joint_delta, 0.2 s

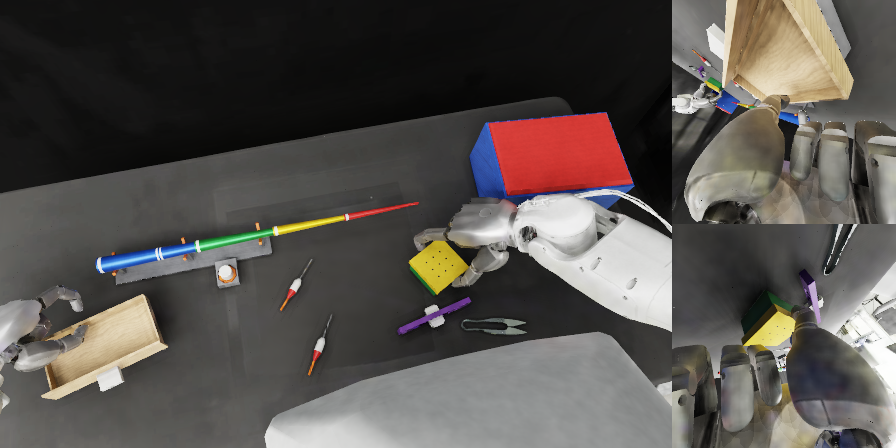R joints 58 -51 12 71 -120 1 29, 429 -192 40, -15 32 -94, -89 -46 -1, 72, tips -51 -55 202, -50 -140 200, -19 -77 100, 0 -79 94, 19 -84 81. L joints 46 -63 20 60 -85 -7 25, 444 422 74, 13 -48 -87, 97 25 0, 26, tips -43 81 195, -41 114 196, -17 76 101, 2 78 95, 22 81 85. Camera 191 52 875, 38 -8 -92, -20 -98 0

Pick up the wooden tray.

R500500500500500500500456t500500500i500500500 L498523496470496492511499i500500500
